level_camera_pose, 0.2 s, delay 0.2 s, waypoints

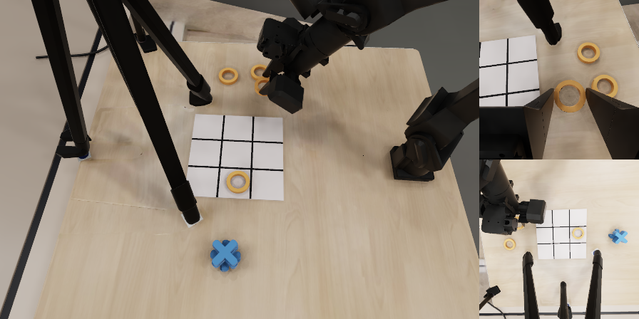R 53 492 421, -56 82 9, 18 1 98, 36. Camera 544, 0 89 46, 100 0 0
R513623355444582509518501598036

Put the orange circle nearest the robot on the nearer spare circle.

R512624373444582509517500599000
